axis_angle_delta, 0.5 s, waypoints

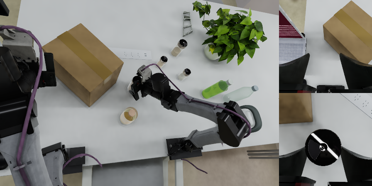R 319 -53 63, 62 49 -62, 63 -78 1, 87. L 270 354 315, 84 1 -55, 1 -100 0, 87. Camera 2 196 852, 32 -30 -90, -10 -95 28

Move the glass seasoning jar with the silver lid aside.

right position: 1.1 0.7 1.1; rotation: 0.77 -0.64 -0.01 1.8
left position: 0.0 0.0 0.0
